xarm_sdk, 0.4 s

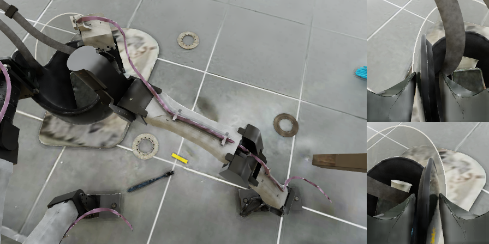R 413 205 276, 92 34 -21, 32 -94 -13, 31. L 360 403 279, 95 20 -25, 21 -98 0, 31. Camera 66 3 728, 30 -3 -95, -3 -100 2
right.set_servo_cartesian([413.3, 205.3, 275.7, -148.8, -75.9, -11.4])
right.set_gripper_position(308)
left.set_servo_cartesian([359.7, 402.8, 278.6, 179.0, -75.6, 13.0])
left.set_gripper_position(299)

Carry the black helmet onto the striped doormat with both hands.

right.set_servo_cartesian([414.3, 197.1, 250.5, -166.2, -75.8, 1.4])
right.set_gripper_position(0)
left.set_servo_cartesian([372.2, 398.1, 258.6, 174.8, -73.9, 13.5])
left.set_gripper_position(0)
